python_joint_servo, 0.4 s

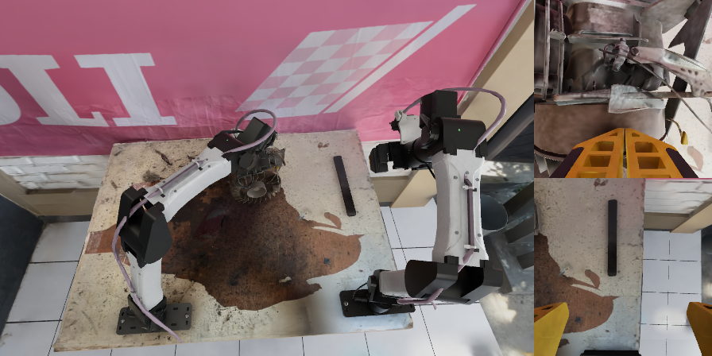R joints -12 76 97 -84 -5 -12, 270 -351 320, 46 -1 -89, 2 -100 1, 94. L joints -43 112 104 -52 -13 -48, 381 4 196, 51 -16 -85, 8 -97 23, 0. Camera -162 -6 917, 56 -2 -83, -7 -100 -2
right.servo_j([-0.204, 1.331, 1.698, -1.475, -0.085, -0.203])
right.gripper.move(0.094)
left.servo_j([-0.757, 1.957, 1.811, -0.914, -0.230, -0.842])
left.gripper.move(0.000)

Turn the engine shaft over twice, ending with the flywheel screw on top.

left.servo_j([-0.764, 2.044, 1.835, -0.902, -0.136, -0.870])
